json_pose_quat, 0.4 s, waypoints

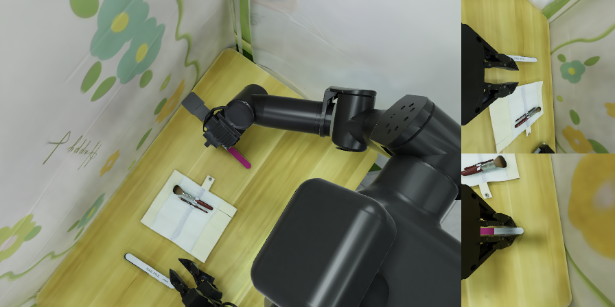R 340 -122 23, 10 -1 -99, -13 -99 0, 19. L 190 260 67, 77 -3 -63, -7 -100 -4, 34. Camera 207 1 1316, 5 -8 -100, -80 -60 1
{"right": {"position": [0.340, -0.122, 0.023], "rotation": [0.001, 0.997, -0.066, 0.051], "gripper": 0.019}, "left": {"position": [0.190, 0.260, 0.067], "rotation": [0.002, -0.902, 0.038, -0.429], "gripper": 0.034}}

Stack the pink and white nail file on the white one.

{"right": {"position": [0.334, -0.112, 0.056], "rotation": [0.006, 0.985, -0.166, 0.052], "gripper": 0.000}, "left": {"position": [0.205, 0.154, 0.075], "rotation": [-0.042, -0.911, 0.148, -0.381], "gripper": 0.035}}
